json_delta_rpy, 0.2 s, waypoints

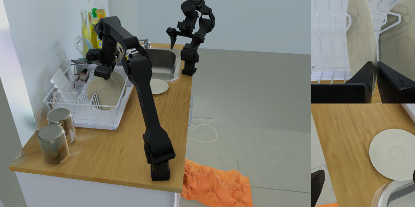R 38 -261 193, 20 66 -73, 96 -29 0, 86. L 301 60 176, 20 -7 -98, 9 -99 9, 2. Camera -149 1124 794, 18 -81 -55, -98 -22 0

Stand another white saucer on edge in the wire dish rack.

{"right": {"position": {"x": 0.1, "y": 0.0, "z": 0.0}, "rotation": {"roll": -0.1, "pitch": 0.0, "yaw": -0.1}}, "left": {"position": {"x": -0.3, "y": 0.7, "z": 1.3}, "grip": 0.48}}
